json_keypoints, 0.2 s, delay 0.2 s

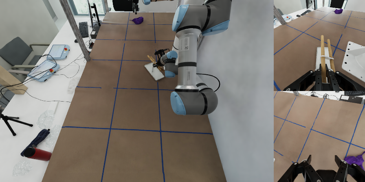R 472 -607 240, 9 19 -98, 36 -92 -15, 87. L 228 209 132, 28 -50 -82, -87 -49 1, 16. Camera 361 1117 1010, 4 -57 -82, -100 -4 -2
{"right": {"points": [461.0, -630.5, 357.6, 452.9, -557.8, 248.5, 491.0, -656.5, 232.4]}, "left": {"points": [194.3, 269.0, 230.6, 211.9, 199.7, 132.4, 243.6, 217.7, 132.2]}}

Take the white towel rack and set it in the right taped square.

{"right": {"points": [437.6, -499.0, 380.2, 412.7, -421.0, 277.5, 491.0, -491.9, 260.3]}, "left": {"points": [238.3, 234.1, 285.9, 256.6, 166.9, 187.7, 275.0, 175.0, 187.6]}}
